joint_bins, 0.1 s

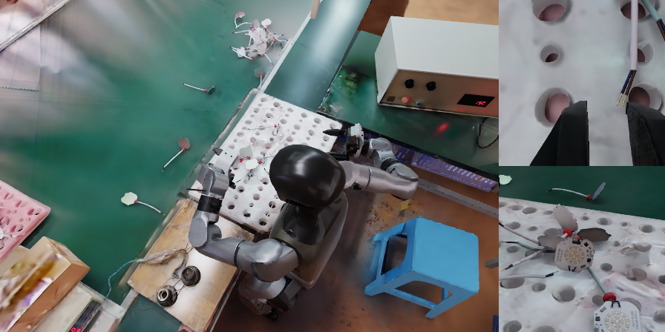R joints 61 -38 -33 0 76 -33 78, 82 -306 179, 90 43 -3, 43 -90 0, 82. L joints -77 26 -48 -2 -24 72 -52, 286 -59 116, 5 -56 -83, -100 -8 0, 14. Camera -50 303 983, 30 -42 -86, -81 -58 0

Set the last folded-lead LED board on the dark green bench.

128 128 128 128 128 128 128 255 127 128 127 125 128 129 128 41
